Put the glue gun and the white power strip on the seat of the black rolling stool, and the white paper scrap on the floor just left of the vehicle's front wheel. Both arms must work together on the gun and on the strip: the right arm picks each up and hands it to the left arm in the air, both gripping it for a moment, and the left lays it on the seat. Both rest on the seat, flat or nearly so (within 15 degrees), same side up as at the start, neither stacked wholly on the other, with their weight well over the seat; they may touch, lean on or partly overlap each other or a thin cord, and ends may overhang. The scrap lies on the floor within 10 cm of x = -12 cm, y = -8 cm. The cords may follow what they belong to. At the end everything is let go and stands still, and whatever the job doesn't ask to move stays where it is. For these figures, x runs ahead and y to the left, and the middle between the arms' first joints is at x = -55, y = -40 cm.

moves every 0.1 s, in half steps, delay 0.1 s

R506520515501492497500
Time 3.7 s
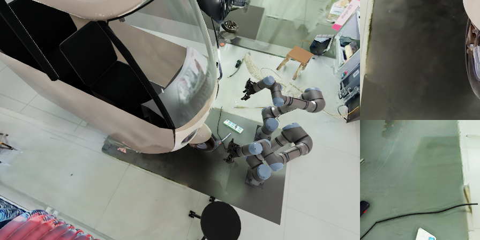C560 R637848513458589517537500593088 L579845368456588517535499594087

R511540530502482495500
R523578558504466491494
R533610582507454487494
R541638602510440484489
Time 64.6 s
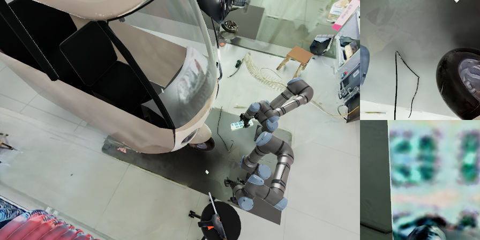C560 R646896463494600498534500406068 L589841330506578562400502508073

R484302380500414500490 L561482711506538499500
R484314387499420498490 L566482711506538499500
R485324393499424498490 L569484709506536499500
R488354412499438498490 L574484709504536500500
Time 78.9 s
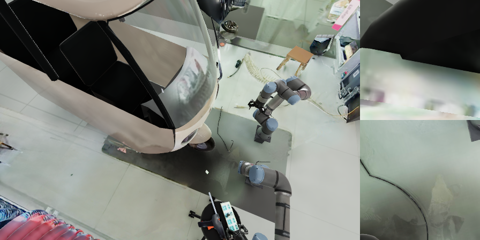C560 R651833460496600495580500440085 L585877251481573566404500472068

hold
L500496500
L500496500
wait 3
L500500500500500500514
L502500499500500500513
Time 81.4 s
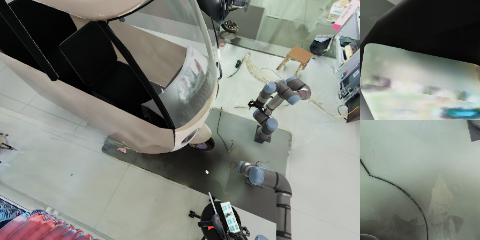C560 R651833460496600495580500440085 L586871248481573566404500472081

L510336468
L507354478
L507374487
L504414494
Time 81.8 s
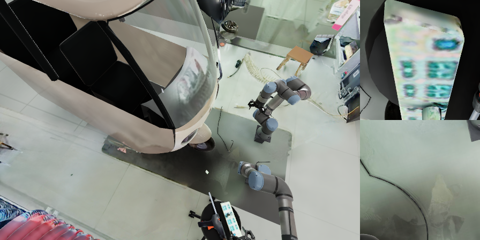C560 R651833460496600495580500440085 L587854244481573566404500472081

L503446496
L502472499
L502486499
L502494499
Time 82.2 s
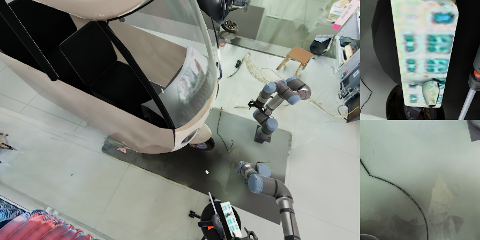C560 R651833460496600495580500440085 L587846243481573566404500472081

hold
hold
hold
hold
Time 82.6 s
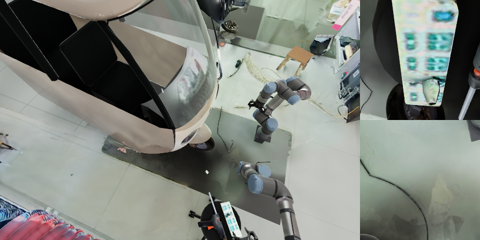C560 R651833460496600495580500440085 L587845243481573566404500472081

hold
hold
hold
hold
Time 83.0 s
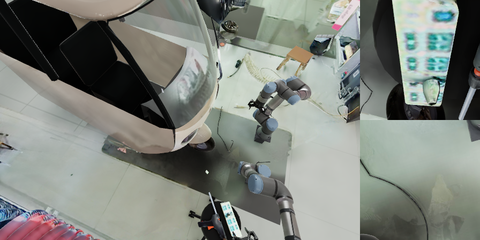C560 R651833460496600495580500440085 L587845243481573566404500472081

hold
hold
hold
hold
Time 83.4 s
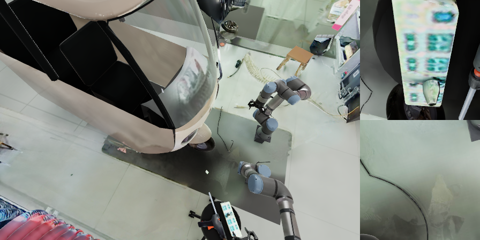C560 R651833460496600495580500440085 L587846243481573566404500472081

hold
hold
hold
hold
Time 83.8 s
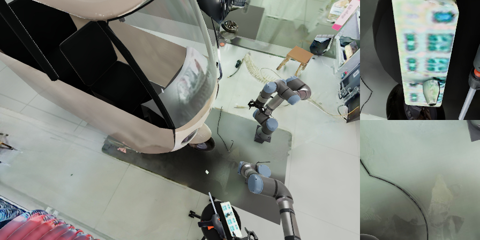C560 R651833460496600495580500440085 L587846243481573566404500472081

done
